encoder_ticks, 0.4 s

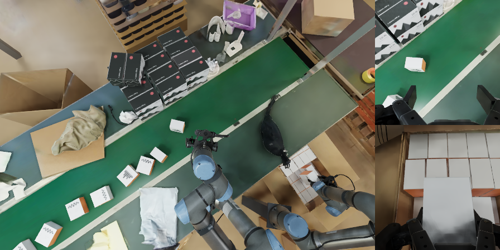R joints -135 -130 -134 -3 120 -84, 300 -582 342, 39 32 -87, 63 -78 -1, 63. L joints -44 -55 -101 -91 71 40, 368 346 946, 48 4 -88, 2 -100 -3, 87. Camera 207 389 1877, 23 4 -97, 15 -99 0
510,573,523,2010,3412,1091,63,1546,1417,903,1009,2860,2509,87

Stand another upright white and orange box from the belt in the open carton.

510,369,583,2154,3412,1090,23,1546,1417,903,1009,2860,2509,88
